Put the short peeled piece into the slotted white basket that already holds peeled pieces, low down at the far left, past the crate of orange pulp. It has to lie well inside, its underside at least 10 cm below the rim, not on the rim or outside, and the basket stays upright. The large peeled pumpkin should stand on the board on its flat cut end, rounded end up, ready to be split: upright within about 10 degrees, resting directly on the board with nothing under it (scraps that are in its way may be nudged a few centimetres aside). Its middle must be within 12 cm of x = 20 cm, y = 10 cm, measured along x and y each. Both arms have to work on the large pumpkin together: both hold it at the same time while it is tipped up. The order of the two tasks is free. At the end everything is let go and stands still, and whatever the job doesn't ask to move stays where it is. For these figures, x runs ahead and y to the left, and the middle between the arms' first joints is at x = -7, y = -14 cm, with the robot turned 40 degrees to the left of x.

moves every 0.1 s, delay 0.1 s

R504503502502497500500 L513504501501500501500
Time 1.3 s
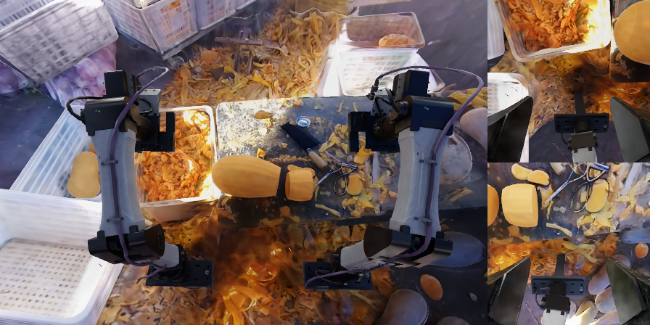C558 R582652349499588548600502499087 L438649351502588547600500497087

R509506504503494501500 L526509502503500502500
R515510507506489502500 L547515504506500503500
R517509510510485502500 L557513505511498505500
R516508513513482502500 L565512508516496505500
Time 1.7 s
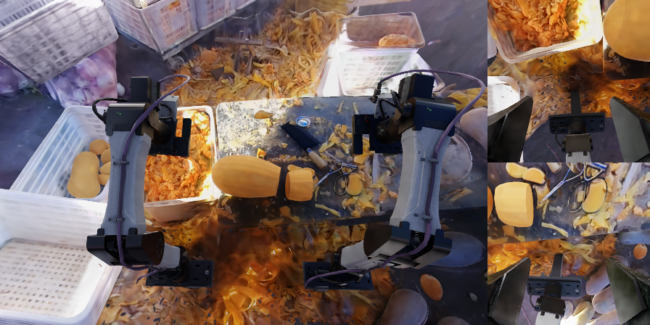C558 R586656350497588547600503501087 L450655351504590544599501490087

R514505514515479502500 L566512513518493505500
R514502515517478502500 L566514517518490505500
R514503516517477502500 L567514520519489504500
R514504516517477502500 L568517522518488504500
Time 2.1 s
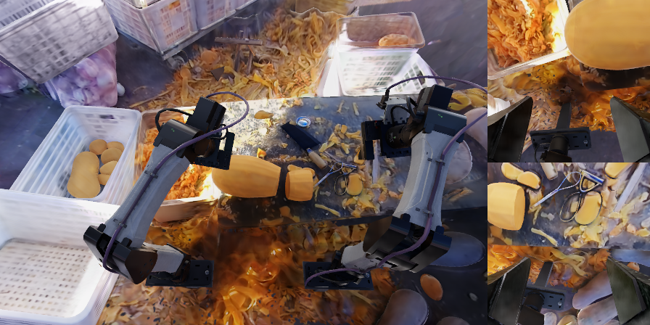C558 R594661352487584553599505515087 L476663350502585553598509483087

R513506517516477503500 L569521522517488504500
R514509518515477503500 L569521522518489504500
R514513518513477504500 L570518521518490504500
R513513517513477504500 L570514521519491502500
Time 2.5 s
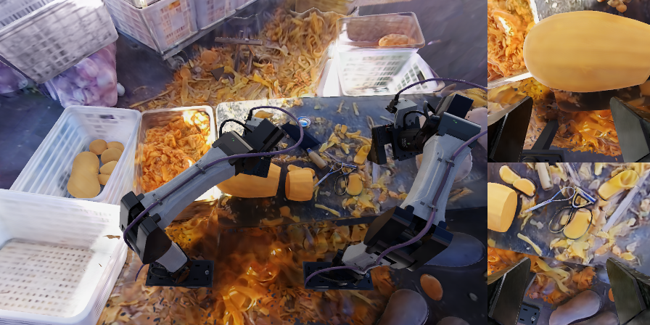C558 R601664355477577559595504532087 L501674352495579561597518485087

R512512515513478504500 L571510522519492500500
R508507513512481503500 L564511520518493500500
R505503511511484503500 L560513518516494500500
R499497508509488503500 L553516516513494500500
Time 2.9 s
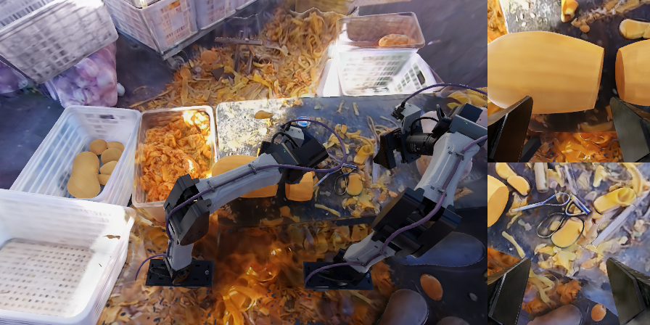C558 R607670359465572560588503548087 L525683355491571570597523489087

R496492505507492503500 L549517514512495500500
R494490502505495503500 L544518512510495500500
R494491501504497503500 L541519511509496501500
R494492501503498504500 L534517509508497501500
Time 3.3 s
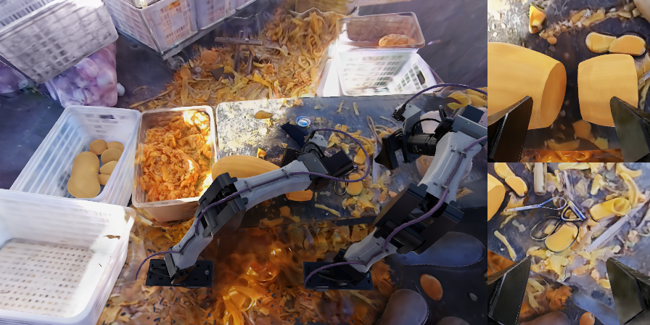C558 R608671361462570561584500554087 L542693358490566574597524492087

R494493500503498504500 L525515507506497502500
R495493500502498503500 L511507505505497503500
R496496499501499503500 L502499504505497503500
R496499498 L495495503505497504500
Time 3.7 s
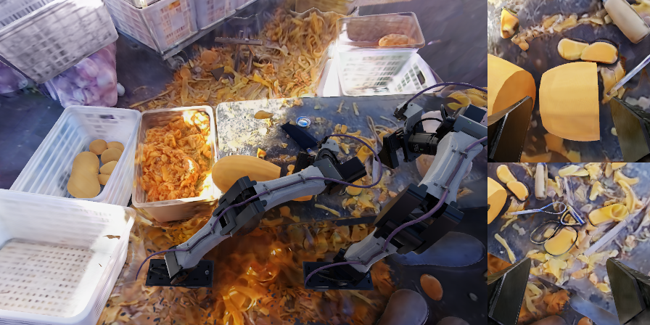C558 R608669362460567563584499555087 L552699359491565576597522493087

R497502497 L494494502504497503500
R498502498 L495494502504498503500
R499502498 L495494502504498503500
R500502499 L496495501503498503500
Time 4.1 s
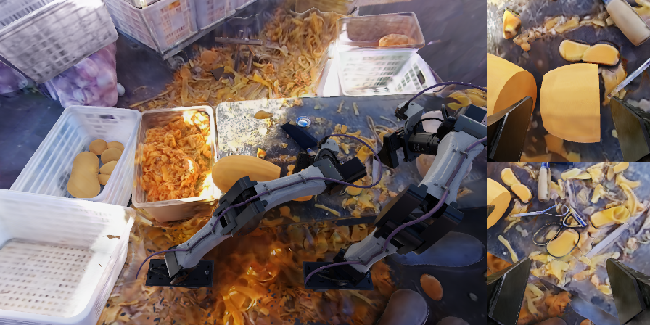C558 R607668361459566562583500555087 L552699360490563577597523494087

R500502499 L497497500502499502500
R500502500 L498500500
R500502500 L498503500
R500502500 L498504500
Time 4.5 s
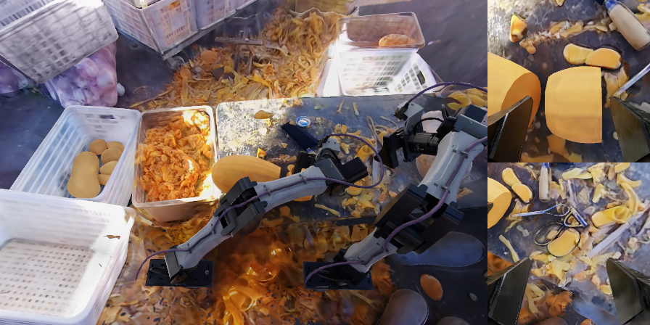C558 R607668361458566562583500555087 L551697360488561578597524496087

R500502500 L499504500
R501502500 L499504500
R500502500 L499504500
L499504500
L499504500
L499504500
L499503500
L500502500
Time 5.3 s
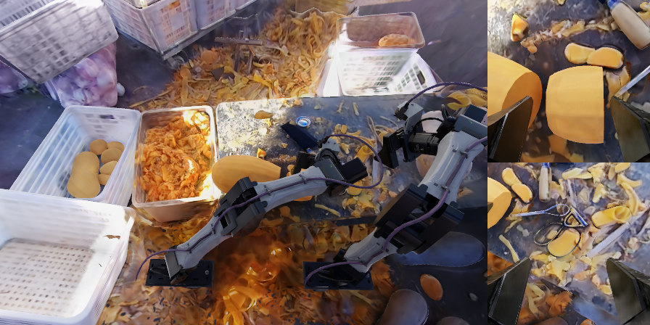C558 R607669361458566562583501555087 L551697360488561578597525496087

hold
hold
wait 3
L500504496
L500507493500500498500
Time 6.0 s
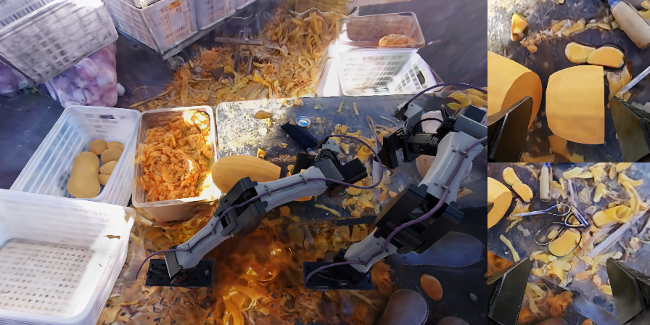C558 R607669361458566562583501555087 L551698360487561578597525496087

L497513494
L499511497501500496500
L497504499501500494500
L494498501502500492500
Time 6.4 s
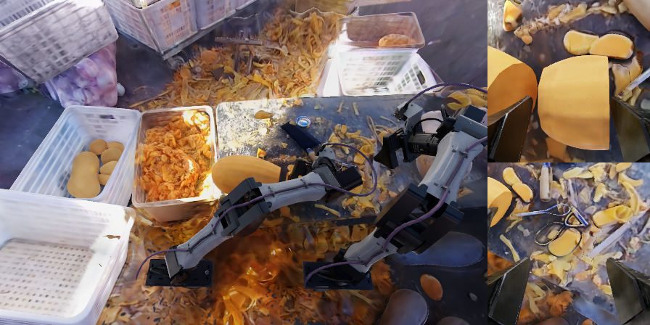C558 R607669361458566562583501555087 L549708358486562577596528496087

L495495501502501488500
L496493502501501486500
L499497502500501484500
L501501504500501483500
